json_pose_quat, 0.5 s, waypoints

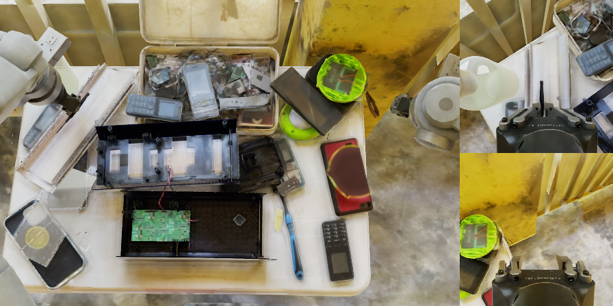R 491 -333 127, 31 -16 -94, -46 -89 0, 59. L 561 333 65, 13 -10 -99, -58 -81 0, 7. Camera 89 40 1244, 29 -1 -96, -4 -100 0
{"right": {"position": [0.491, -0.333, 0.127], "rotation": [0.039, 0.956, -0.235, 0.170], "gripper": 0.059}, "left": {"position": [0.561, 0.333, 0.065], "rotation": [0.026, 0.949, -0.305, 0.079], "gripper": 0.007}}

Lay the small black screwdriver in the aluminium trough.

{"right": {"gripper": 0.060}, "left": {"position": [0.564, 0.333, 0.044], "rotation": [0.025, 0.949, -0.304, 0.082], "gripper": 0.000}}
